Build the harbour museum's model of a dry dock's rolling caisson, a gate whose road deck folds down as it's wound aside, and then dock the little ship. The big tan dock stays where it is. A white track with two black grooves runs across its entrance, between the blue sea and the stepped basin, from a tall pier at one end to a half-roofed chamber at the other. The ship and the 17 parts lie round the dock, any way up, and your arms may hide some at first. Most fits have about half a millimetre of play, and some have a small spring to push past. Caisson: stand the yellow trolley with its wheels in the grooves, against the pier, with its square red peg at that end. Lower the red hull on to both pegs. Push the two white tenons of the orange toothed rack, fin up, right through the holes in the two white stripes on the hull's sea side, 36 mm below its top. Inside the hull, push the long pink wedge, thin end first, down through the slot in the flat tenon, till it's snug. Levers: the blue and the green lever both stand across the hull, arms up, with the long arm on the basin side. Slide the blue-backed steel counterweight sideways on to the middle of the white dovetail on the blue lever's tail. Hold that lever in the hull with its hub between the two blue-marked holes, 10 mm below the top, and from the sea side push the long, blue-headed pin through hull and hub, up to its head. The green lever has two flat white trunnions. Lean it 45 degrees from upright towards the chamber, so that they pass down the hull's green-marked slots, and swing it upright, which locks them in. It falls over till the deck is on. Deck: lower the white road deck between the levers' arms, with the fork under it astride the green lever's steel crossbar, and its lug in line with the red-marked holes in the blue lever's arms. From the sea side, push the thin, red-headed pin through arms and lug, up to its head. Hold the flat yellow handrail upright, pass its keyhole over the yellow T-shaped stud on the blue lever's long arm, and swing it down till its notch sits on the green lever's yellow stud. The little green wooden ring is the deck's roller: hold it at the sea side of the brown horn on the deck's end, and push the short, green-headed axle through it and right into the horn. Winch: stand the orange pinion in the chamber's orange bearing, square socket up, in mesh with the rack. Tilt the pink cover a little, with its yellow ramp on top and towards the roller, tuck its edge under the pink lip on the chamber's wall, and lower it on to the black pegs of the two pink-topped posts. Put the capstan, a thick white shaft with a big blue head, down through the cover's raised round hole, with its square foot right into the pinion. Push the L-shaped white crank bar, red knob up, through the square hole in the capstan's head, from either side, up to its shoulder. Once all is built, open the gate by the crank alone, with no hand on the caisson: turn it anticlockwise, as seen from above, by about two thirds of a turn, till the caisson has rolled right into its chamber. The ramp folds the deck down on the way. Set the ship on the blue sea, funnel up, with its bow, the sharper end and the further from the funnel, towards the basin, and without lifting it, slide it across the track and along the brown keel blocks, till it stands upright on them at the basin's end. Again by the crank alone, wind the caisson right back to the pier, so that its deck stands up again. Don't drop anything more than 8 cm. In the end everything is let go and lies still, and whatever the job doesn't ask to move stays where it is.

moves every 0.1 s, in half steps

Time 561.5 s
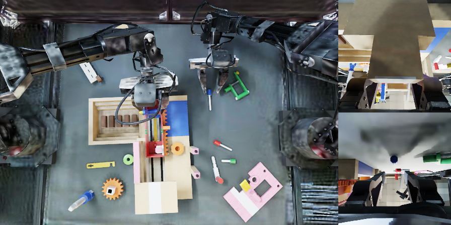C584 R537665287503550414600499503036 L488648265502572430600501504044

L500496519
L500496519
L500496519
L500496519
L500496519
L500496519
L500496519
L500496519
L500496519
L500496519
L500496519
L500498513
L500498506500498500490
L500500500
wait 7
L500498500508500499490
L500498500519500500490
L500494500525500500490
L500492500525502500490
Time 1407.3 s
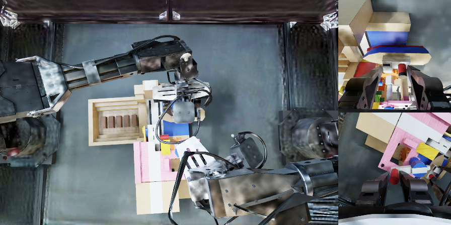C584 R516622229500600499451501587016 L510652264503586449600500506046

R497500505 L501490491
R498500507 L502490493
R497500505 L501492491
R498500507 L501490491
R497500505 L503490491
R497500505 L501488491
R497500505 L503486491
R497500505 L501484489
R497500505 L501484489
R497500505 L501484489
R497500505 L501486489
R497500505 L501484491
R497500505 L501484491
R497500505 L501484491
R497500505 L501484491
R497500505 L501484491
R498500507 L503484491
R497500505 L504484492
R497500505 L502488493
R497500505 L503490495
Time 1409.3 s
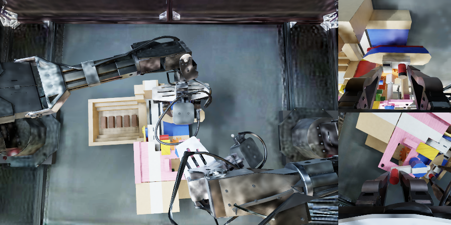C584 R516622229500600499451501587016 L510651264503586449600500506046

R497500505 L503490497
R497500505 L503490497
R497500505 L503490497
R497500505 L503490497
R497500505 L503490497
R497500505 L503490497
R497500505 L503492497
R497500505 L502494499
R497500505
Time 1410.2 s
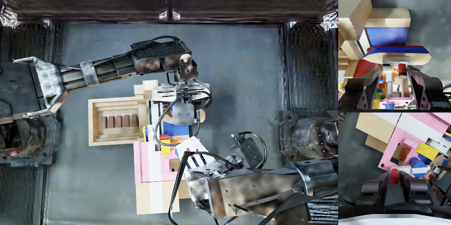C584 R516622229500600499451501587016 L510650263504586449600499506046

R497500505
R497500505
R497500505
R497500505 L501502502
R497500505 L501506504
R497500505 L501506504
R497500505 L501504504
R497500505 L501504504
R497500505 L499504503
R497500505 L499504503
R497500505 L501506502
R497500505 L501506502
R497500505 L501504504
R497500505 L501504504
R497500505 L499504503
R497500505 L499504503
R497500505 L501504504
R497500505 L501506502
R497500505 L499504503
R497500505 L501504504
R497500505 L501506502
R497500505 L499504503
R497500505 L501504504
R497500505 L501504504
R497500505 L501504504
R497500505 L499504503
R497500505 L499504503
R497500505 L501506502
R497500505 L501504504
R497500505 L499504503
R497500505 L499504503
R497500505 L501504504
R497500505 L501504504
R497500505 L499504503
R497500505 L499504503
R498500507 L501504504
R497500505 L501504504
R497500505 L499504503
R497500505 L499504503
R497500505 L501504504
R498500507 L499504503
R497500505 L499504503
R497500505 L499504503
R497500505 L499504503
R497500505 L499504503
R497500505 L501504504
R497500505 L501504504
R497500505 L501504502
R497500505 L501504502
R497500505 L501504502
R497500505 L500504500
R497500505 L501506502
R497500505 L500506500
R497500505 L500504500
R497500505 L497506499
R498500507 L497508499
R497500505 L497510499
R497500505 L496510499
R498500507 L496510499
R497500505 L494512500
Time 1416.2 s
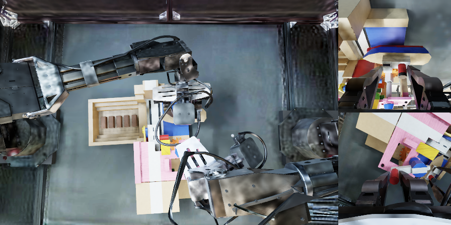C584 R516622229500600499451501587016 L510650263505586449600498506046

R497500505 L496508499
R497500505 L496508499
R497500505 L494508500
R497500505 L496506499
R497500505 L496508499
R498500507 L496508499
R497500505 L496506499
R497500505 L496506499
R497500505 L496506499
R497500505 L496506499
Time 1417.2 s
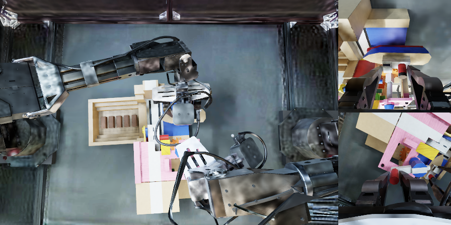C584 R516622229500600499451501587016 L510651263504586449600499506046

R497500505 L498506501
R497500505
R497500505
R497500505
R497500505
R497500505
R497500505
R497500505 L501496502
R498500507 L503496501
R497500505 L503494501
R497500505 L503496501
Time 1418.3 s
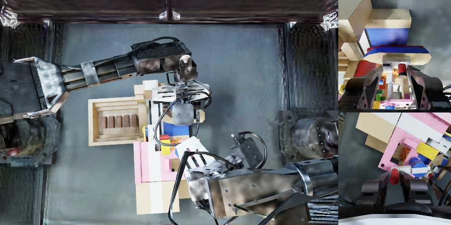C584 R516622229500600499451501587016 L510651263503586449600500506046

R497500505 L503494501
R497500505 L504494501
R497500505 L504494501
R498500507 L504494501
R498500507 L504494501
R497500505 L504494501
R497500505 L502496499
R497500505
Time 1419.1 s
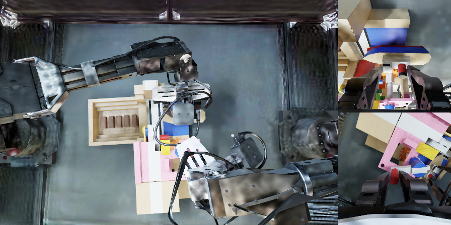C584 R516622229500600499451501587016 L510651263504586449600499506046

R497500505
R497500505
R497500505
R497500505
R497500505
R497500505
R497500505
R498500507 L502500499
R497500505 L500502500
R497500505 L500504500
R497500505 L500504500
R497500505 L498506501
R497500505 L497508499
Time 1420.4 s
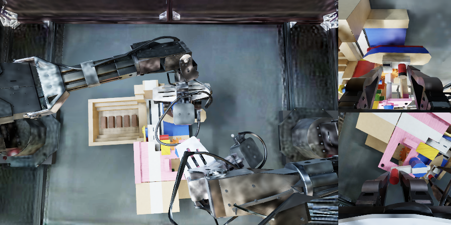C584 R516622229500600499451501587016 L510651264505586449600498506046

R497500505 L498508501
R497500505 L497510499
R497500505 L497512499
R497500505 L496512499
R497500505 L495514497
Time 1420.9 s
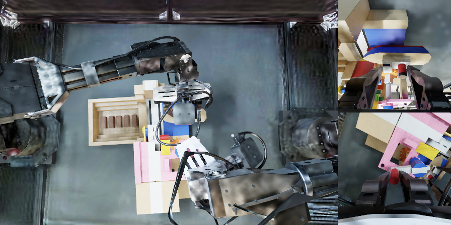C584 R516622229500600499451501587016 L511651264505586450600498507046

R497500505 L495514497
R497500505 L495514497
R497500505 L495516497
R497500505 L495514497
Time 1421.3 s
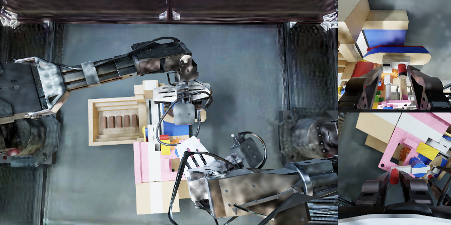C584 R516622229500600499451501587016 L511652264505586450600498507046

R497500505 L495514497
R497500505 L495512497
R497500505 L495510497
R497500505 L495510497
R497500505 L496508499
R497500505 L495508497
R497500505 L495510497
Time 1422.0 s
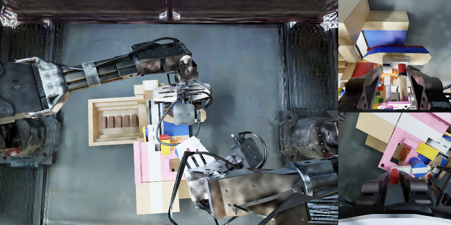C584 R516622229500600499451501587016 L511653264505586449600498507046

R497500505 L495508497
R497500505 L495506497
R497500505 L497506499
R497500505 L495506497
R497500505 L495506497
R498500507 L495506497
R497500505 L495506497
R497500505 L495506497
R497500505 L497506499
R497500505 L496506501
R497500505 L496506501
R497500505 L498506501
R497500505 L489506499
R497500505 L480506498
R497500505 L477506499
